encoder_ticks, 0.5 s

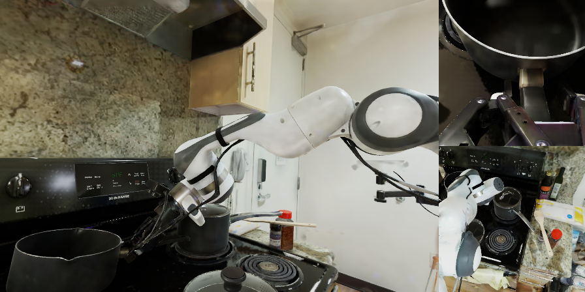R joints -5 40 4 -83 58 135 87, 809 90 41, 40 63 -67, 81 -58 -6, 54. Camera 348 500 317, 46 -89 2, -89 -46 5
1990,2506,2095,1100,2713,3581,3034,54

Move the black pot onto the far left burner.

1990,2502,2094,1096,2713,3577,3037,0
